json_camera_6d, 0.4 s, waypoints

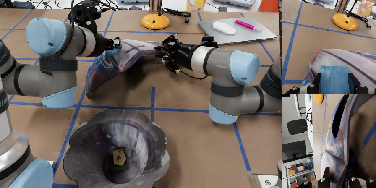R 63 -151 677, -61 -28 74, 14 88 45, 22. L -102 -169 679, 31 -17 93, 94 -8 -33, 44. Camera 481, -1 -68 -73
{"right": {"position": [0.063, -0.151, 0.677], "rotation": [0.779, -0.379, 0.500, 0.137, 0.880, 0.454], "gripper": 0.022}, "left": {"position": [-0.102, -0.169, 0.679], "rotation": [-0.129, -0.982, -0.140, 0.941, -0.077, -0.330], "gripper": 0.044}}

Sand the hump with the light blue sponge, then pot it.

{"right": {"position": [0.064, -0.149, 0.679], "rotation": [0.779, -0.376, 0.502, 0.139, 0.884, 0.446], "gripper": 0.000}, "left": {"position": [-0.108, -0.165, 0.679], "rotation": [-0.130, -0.983, -0.129, 0.937, -0.079, -0.340], "gripper": 0.005}}
